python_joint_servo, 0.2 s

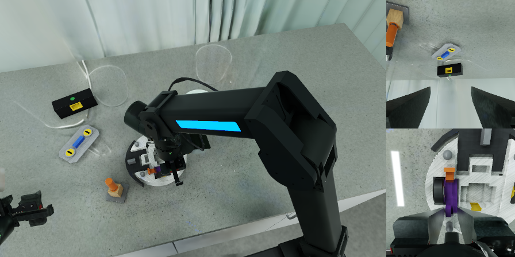R joints 40 120 83 -51 3 129, 298 -3 91, 1 -1 -100, 100 3 1, 20. L joints 25 46 28 -28 22 22, 249 302 213, 71 -6 -70, 9 100 1, 54. Camera 28 15 713, 50 -15 -85, -26 -96 1
right.servo_j([0.700, 2.102, 1.455, -0.898, 0.046, 2.254])
right.gripper.move(0.020)
left.servo_j([0.440, 0.802, 0.484, -0.494, 0.390, 0.378])
left.gripper.move(0.054)

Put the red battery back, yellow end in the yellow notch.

right.servo_j([0.718, 2.085, 1.533, -1.028, 0.064, 2.259])
right.gripper.move(0.021)
